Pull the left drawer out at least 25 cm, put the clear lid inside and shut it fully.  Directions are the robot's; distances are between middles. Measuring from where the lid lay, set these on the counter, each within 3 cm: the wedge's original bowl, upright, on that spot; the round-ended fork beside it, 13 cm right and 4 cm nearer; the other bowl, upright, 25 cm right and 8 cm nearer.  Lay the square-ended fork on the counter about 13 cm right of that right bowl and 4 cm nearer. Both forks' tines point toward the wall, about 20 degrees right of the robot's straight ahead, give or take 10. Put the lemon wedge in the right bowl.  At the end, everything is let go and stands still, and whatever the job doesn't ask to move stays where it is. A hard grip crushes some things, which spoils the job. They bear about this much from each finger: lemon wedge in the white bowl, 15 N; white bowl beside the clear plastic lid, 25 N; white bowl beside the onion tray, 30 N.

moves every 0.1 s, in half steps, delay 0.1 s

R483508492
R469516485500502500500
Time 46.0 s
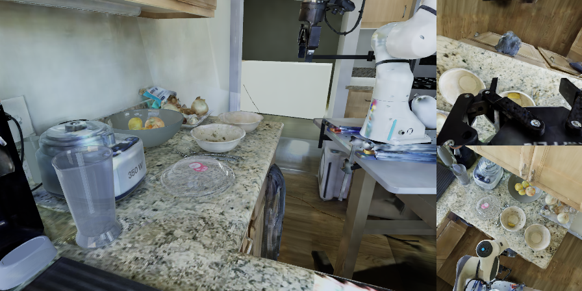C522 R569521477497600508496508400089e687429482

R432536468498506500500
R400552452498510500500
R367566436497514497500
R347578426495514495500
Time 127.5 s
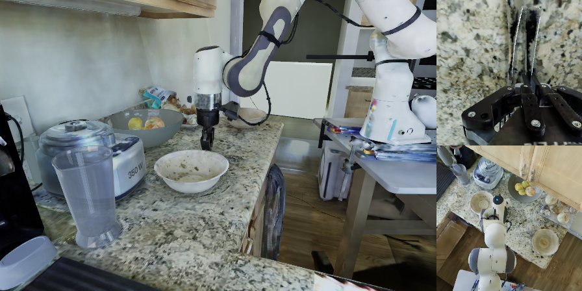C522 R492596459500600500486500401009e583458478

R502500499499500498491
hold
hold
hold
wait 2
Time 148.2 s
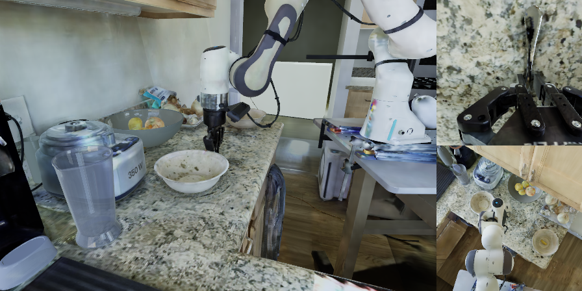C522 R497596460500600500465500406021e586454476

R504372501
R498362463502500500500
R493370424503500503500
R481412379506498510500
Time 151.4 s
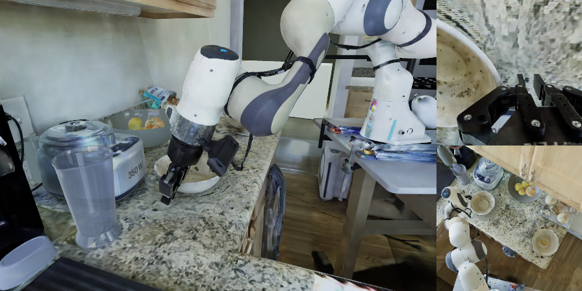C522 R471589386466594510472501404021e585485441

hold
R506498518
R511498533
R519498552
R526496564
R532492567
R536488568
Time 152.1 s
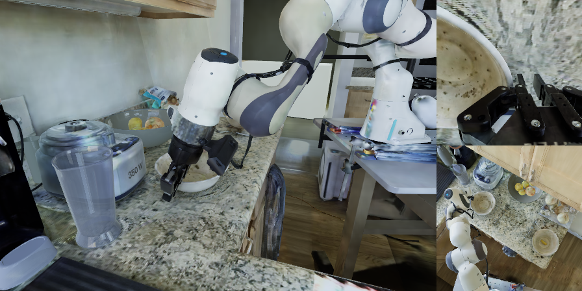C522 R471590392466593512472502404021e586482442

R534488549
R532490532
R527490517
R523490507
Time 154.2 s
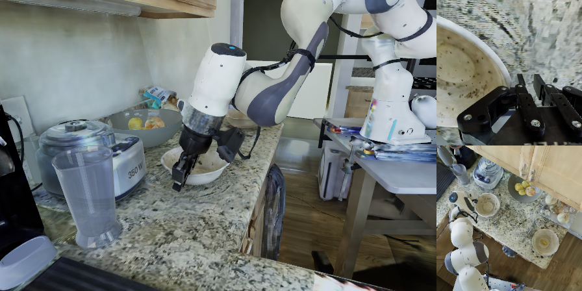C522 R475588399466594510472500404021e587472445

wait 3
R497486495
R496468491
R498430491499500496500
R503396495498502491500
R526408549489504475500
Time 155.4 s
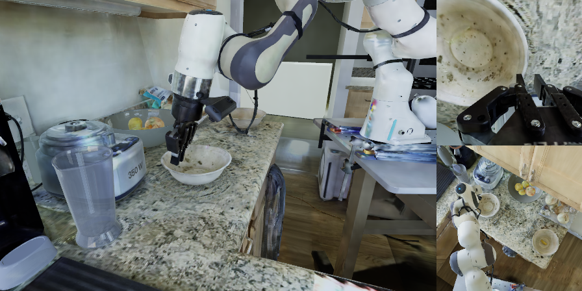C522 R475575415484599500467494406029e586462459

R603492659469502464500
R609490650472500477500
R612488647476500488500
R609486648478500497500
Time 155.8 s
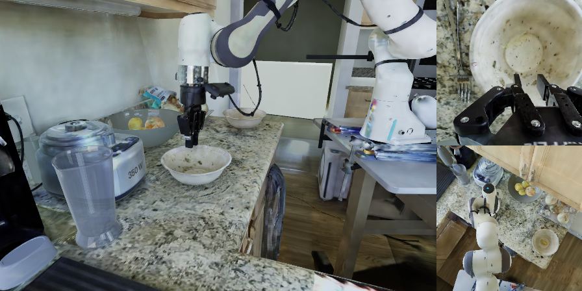C522 R484575441497599486464486408031e587453476

R606486652479500503500
R606486656480500506500
R603486657480500508500
R601486657482500508500
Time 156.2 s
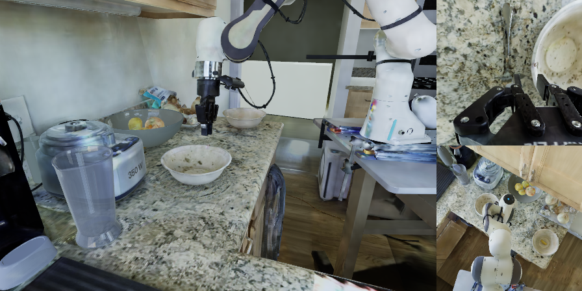C522 R495575468496597475465475410031e595444491

R597486656481500510500
R593488655481502510500
R590488652481502510500
R588490652483502510500
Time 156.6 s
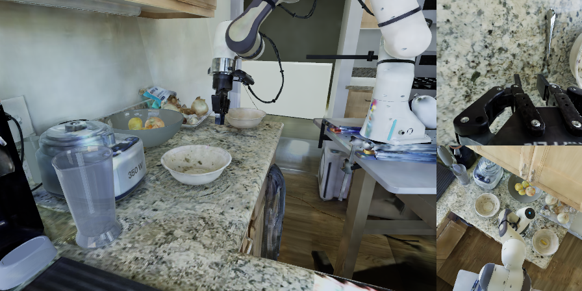C522 R505574494491594466465465413031e602439502

R587490647481500510500
R585488645479500510500
R582486642479500510500
R578486643479500510500
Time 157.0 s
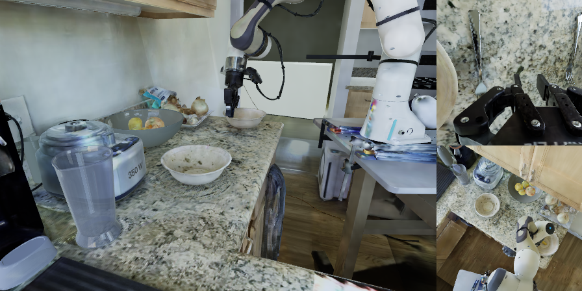C522 R516574519487590459467457416031e608438511

R573488644479500510500
R567486645477500509500
R558490647477502511500
R552496649477502511500
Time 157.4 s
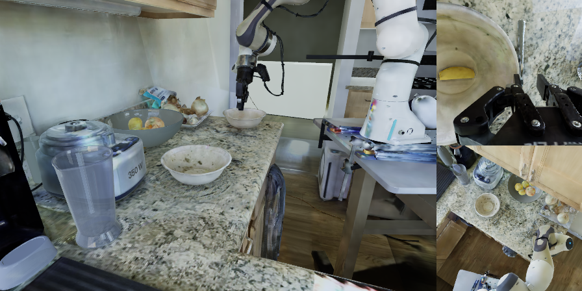C522 R527572540485587453469450419031e612439520

R549500651477502511500
R547510652475500513500
R544516654475500513500
R540536645475498513500
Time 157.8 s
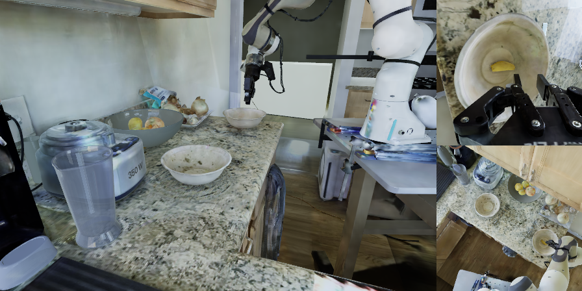C522 R537572567479580443470440426031e615447533

R536552636475498513500
R525556604477498511500
R514554579482496508500
R502536546488496506500
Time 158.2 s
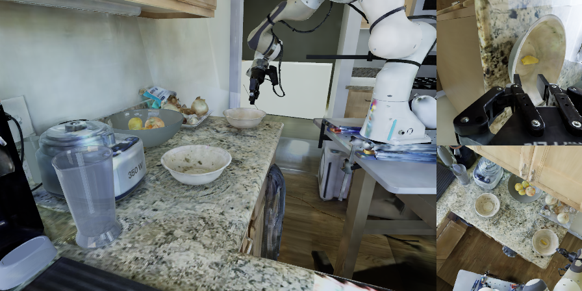C522 R543578582475573436473431433031e616457544

R493518521493494503500
R492504506498494501500
R494496499
R497496497
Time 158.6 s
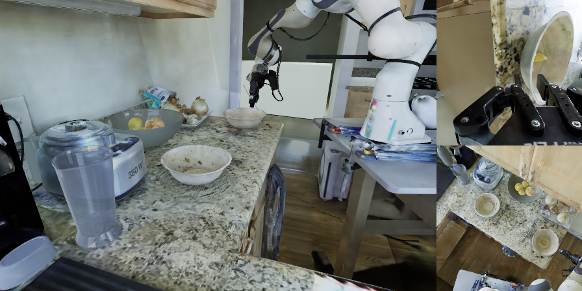C522 R542580586474571435474430434031e616463548

R499498494
R501500496
R503504497
R504504501
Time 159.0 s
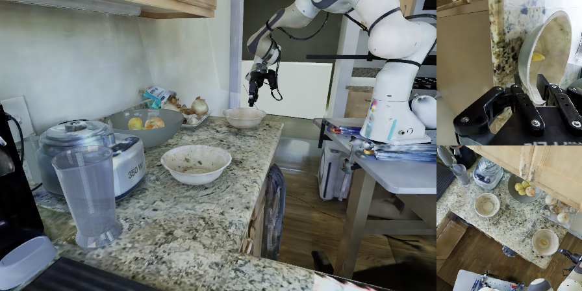C522 R542580585475571434475429434031e615464548

R504504501
hold
hold
hold
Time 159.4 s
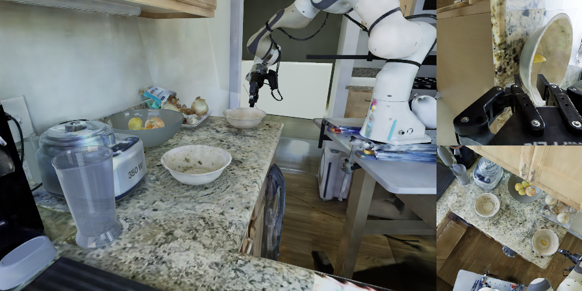C522 R542580585476571434475430433031e615464548

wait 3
R492508490
R488520481
R484534470
R480544463
R478548460
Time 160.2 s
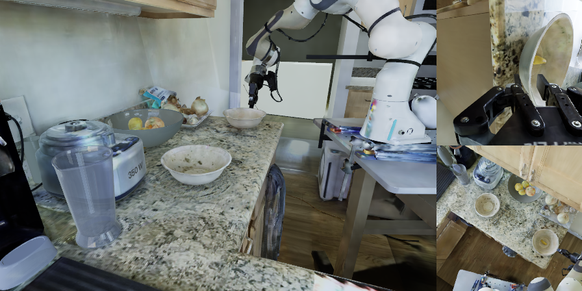C522 R541583582477571433476429434031e613465548

R478548460
R480542463501506502500
R481536465501506504500
R485522476501506504500
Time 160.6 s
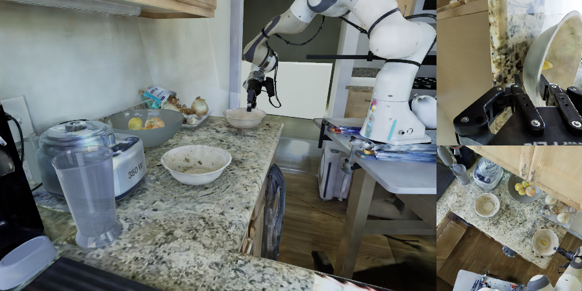C522 R539590576478571433476429434031e611467548

R489512485501506504500
R492504492501506504500
R491500496503506505500
R491500496503506505500
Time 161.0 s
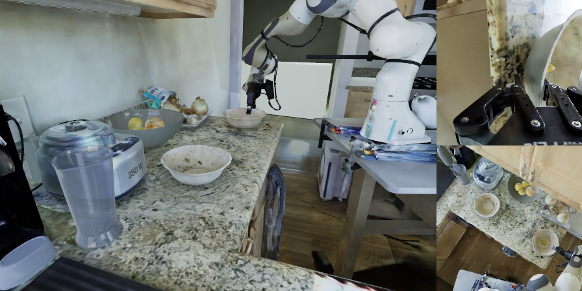C522 R539591575478571433476429434031e611467547

R491500496503508505500
R496498493501506502500
R499496494
R503492497
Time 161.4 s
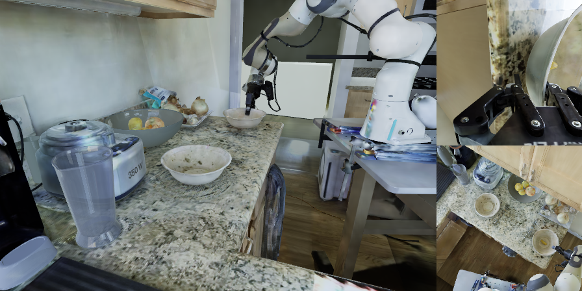C522 R537593575476571434475429434031e611467547

R504490499
R504492501
R502494500
hold
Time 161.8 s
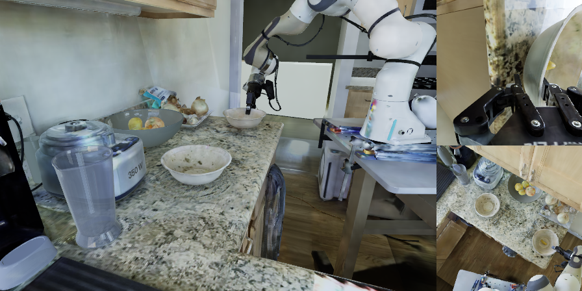C522 R538591575475571434475429434031e611466547

hold
R498504500
R498504500
R498504501
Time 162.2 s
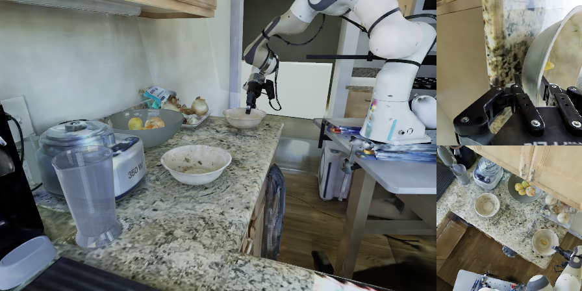C522 R538591574475571434475429434031e612465547

R498504501
R498504501
R498504501
R498504501
R498504501500500500480
R498504501500500500480
R498504501500500500482
R498504501500500500493
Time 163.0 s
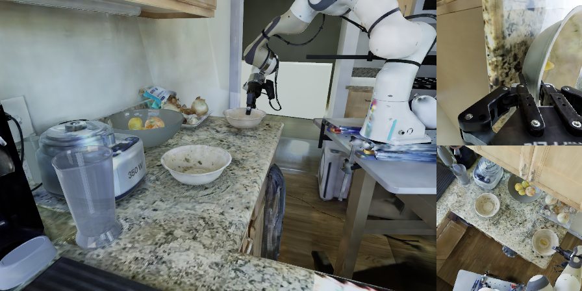C522 R538591574475571434475429434010e612465547

hold
hold
hold
hold
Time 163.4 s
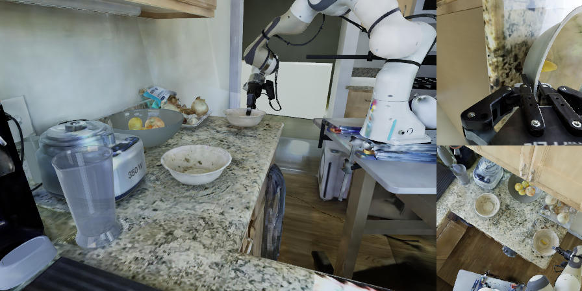C522 R538591574475571434475429434011e611466547

hold
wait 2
R500488502
R502474500
R502454500
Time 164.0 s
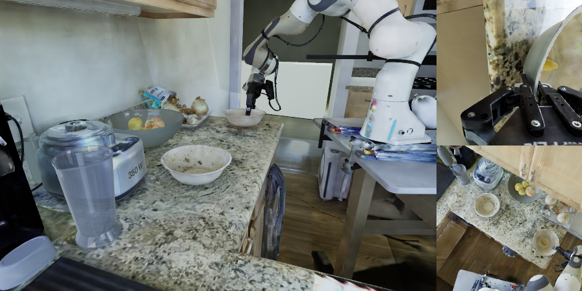C522 R537591575475571434475430434011e611465547

R505434497
R506426493
R509422490
R513440487
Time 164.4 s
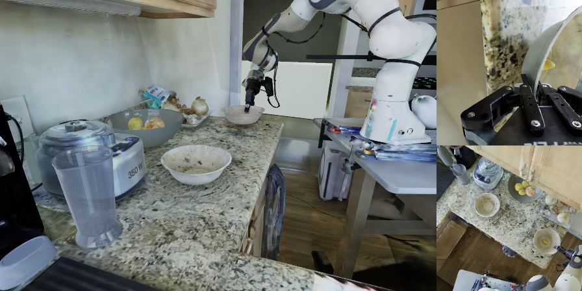C522 R536585577474572435477430432011e612463546

R516458483495500495500
R519474482495502495500
R521480480493502494500
R521482480495502495500
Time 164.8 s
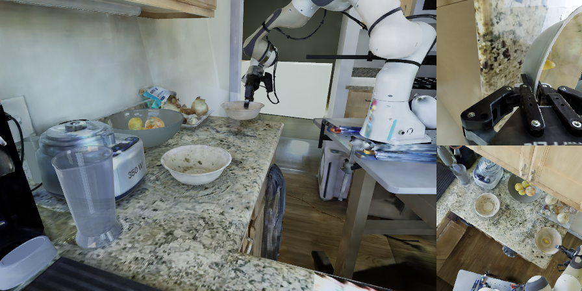C522 R535582577474572435477430432011e613461545

R521480482495502495500
R518482486495502495500
R514484491
R509490496
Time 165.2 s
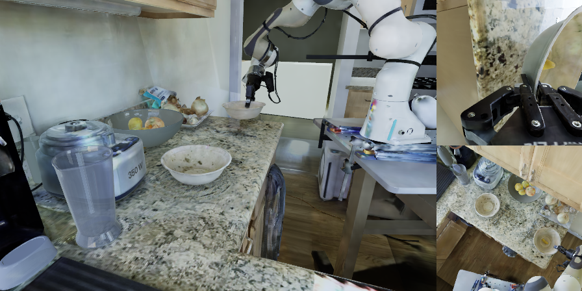C522 R537580575475571434475429434011e613460544

R506496499
hold
R500504502
R498504501
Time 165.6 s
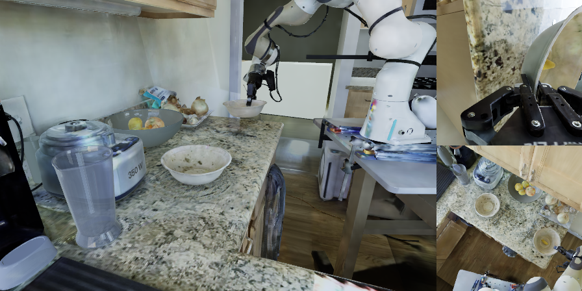C522 R538579574475570434474429434011e614459544

R497504503
R497504503
R497504503
R497504503
R497504503
R497504503
R492504490
R487504476
R477504449
R468504425
R456502395
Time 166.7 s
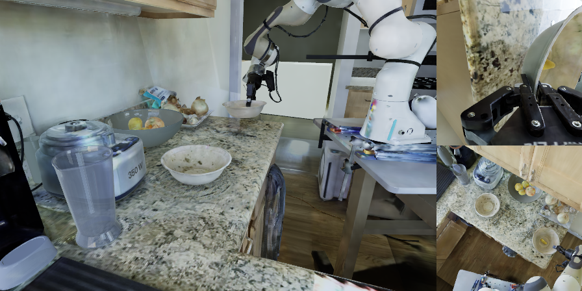C522 R535580568476569432475428435011e612458542

R451498376
R450494363506502501500
R453490358506504499500
R457490357506504499500
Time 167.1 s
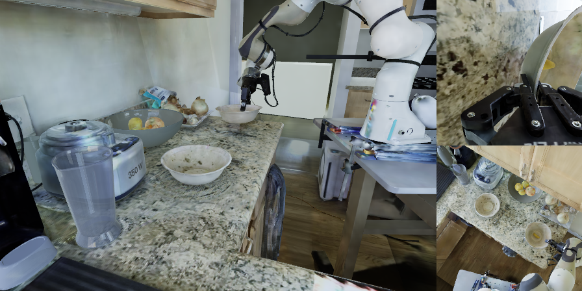C522 R526581549476569431476427435011e609454536

R461490360506504499500
R462492362506504499500
R464494364506504499500
R463494366506504499500
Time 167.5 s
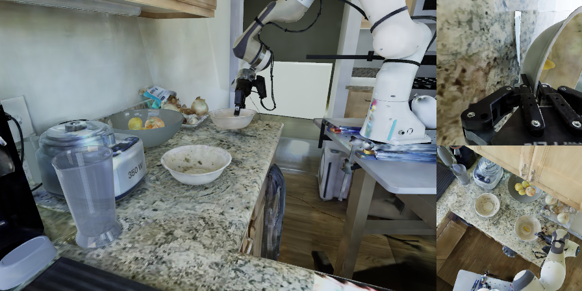C522 R519581530477569431477427435011e606450530

R463494368506504499500
R470510390506506499500
R479526413506506499500
R491540451506506499500
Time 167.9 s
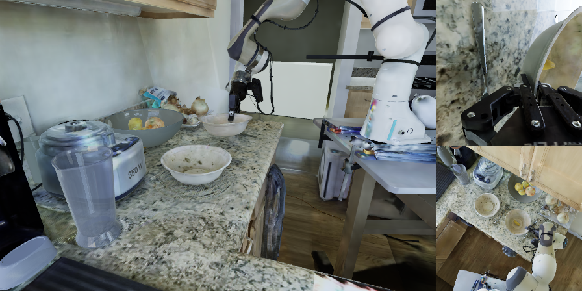C522 R512581511476569432476428435011e603449524

R499552479504504499500
R501554496
R500556502
R495542505
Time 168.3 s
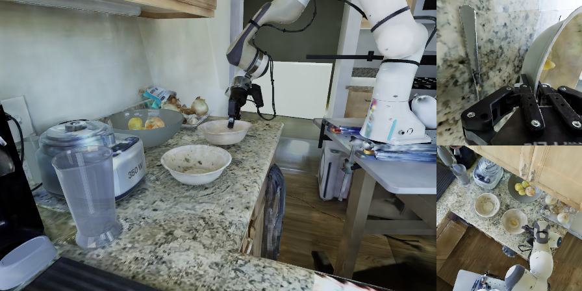C522 R514588508477570433474429435011e600451524

R490526506503502505500
R487514505503502507500
R487508505504502507500
R488506506505502505500
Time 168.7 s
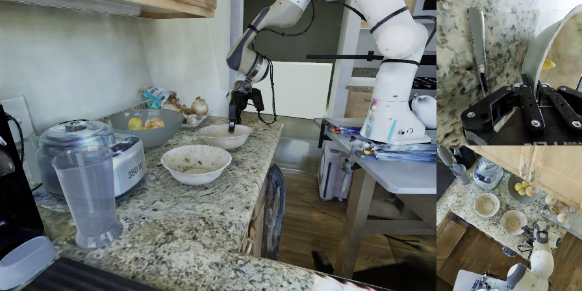C522 R514590508477570433474429435011e599453525

R490506506505500505500
R491506502
R494506499
R497504497
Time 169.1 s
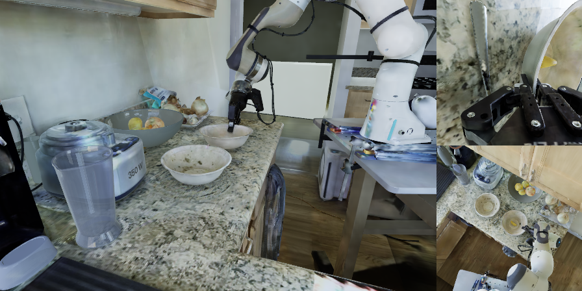C522 R513591509475571434475429434011e599453525

R499504498
hold
hold
hold
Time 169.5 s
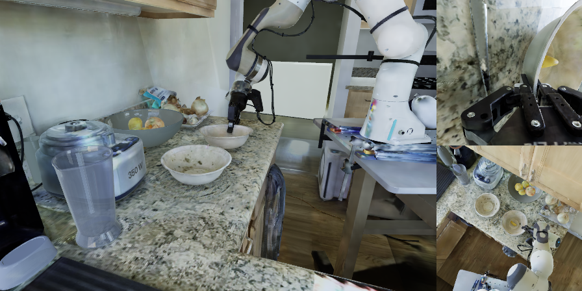C522 R512591508475571434475430434011e599453525

hold
R500500500500500500518
R500500500500500500518
R500500500500500500516
R500500502500500500506
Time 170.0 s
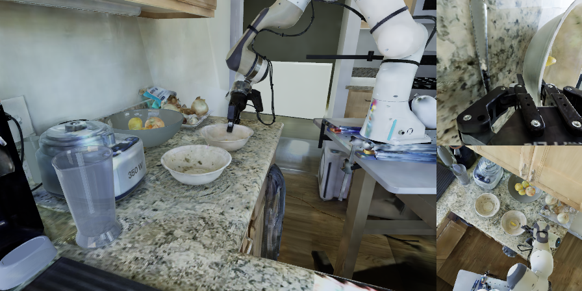C522 R512591508475571434475430434029e599453525

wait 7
R505486513
R511472525
R523444551
R535418570
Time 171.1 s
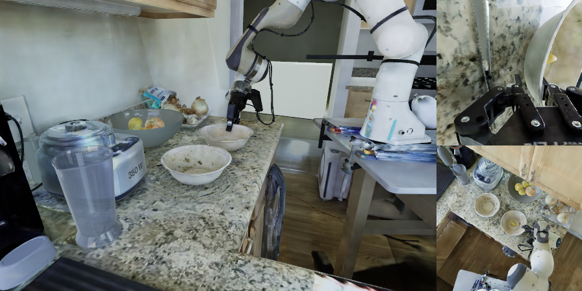C522 R512590511474571435475430433029e600452525

R565396593503498497518
R590384607510498494518
R614382613515498489535
R631384606518498486525
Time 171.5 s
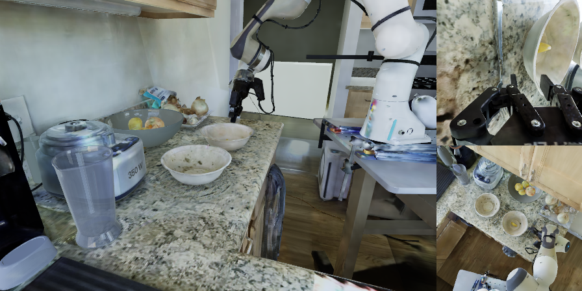C522 R519575530473574438476433430054e609444523

R634390595516498483533
R631398584516498483523
R611418561514498485521
R591436542509498486511
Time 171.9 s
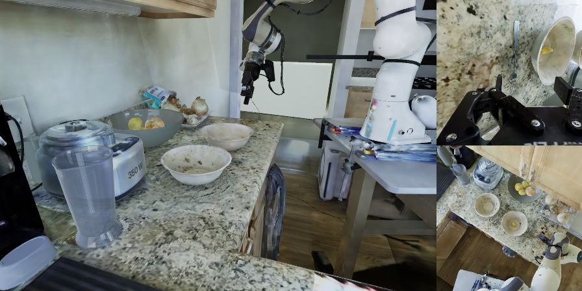C522 R532563545475579444474439425082e617436519

R566462515505500487507
R548480499503500488500
R537492490500500490500
R534494487500498490500
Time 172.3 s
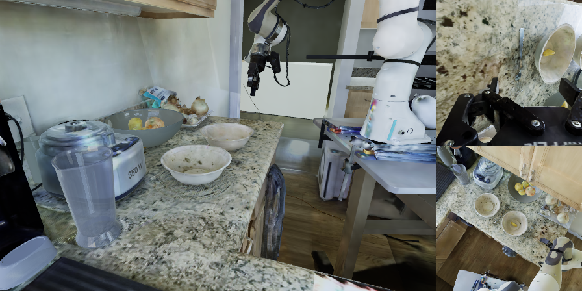C522 R536559548476581446473441423089e621433517

R531494489500498490500
R531492491500498492500
R525490491499500494500
R518490494
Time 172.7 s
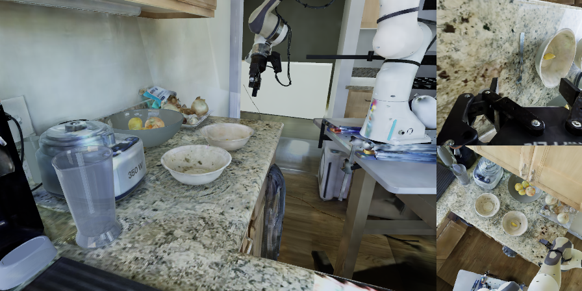C522 R539559547479582446472442423089e622432516

R513494499
R506498499
hold
hold
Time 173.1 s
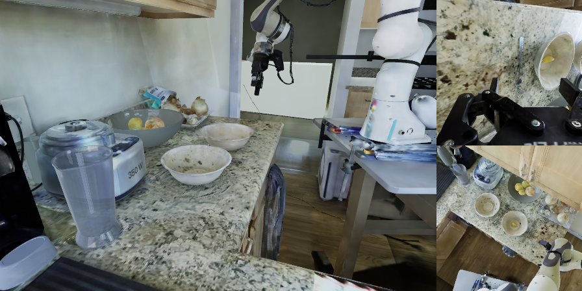C522 R541558546480582446471443423089e623431515

R496502501
R496502501
R496502501
R496502501
R496502501
R496502501
R496502501
R496502501
R496502501
R496502501
R495502503
R495502503
R495502503
R497500503
hold
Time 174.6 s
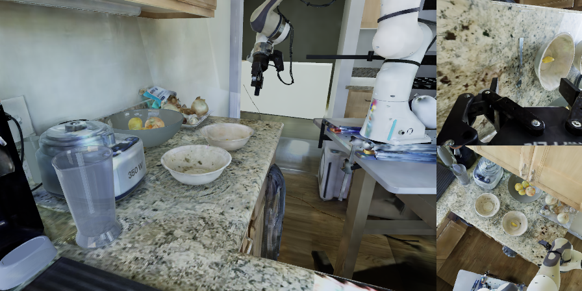C522 R540558546480582446471443423089e623431515

hold
hold
hold
hold
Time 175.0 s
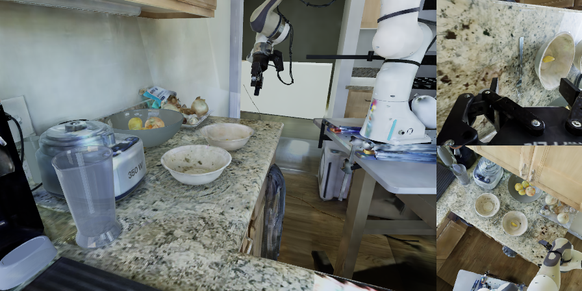C522 R540558547480582446471443423089e622432515

done
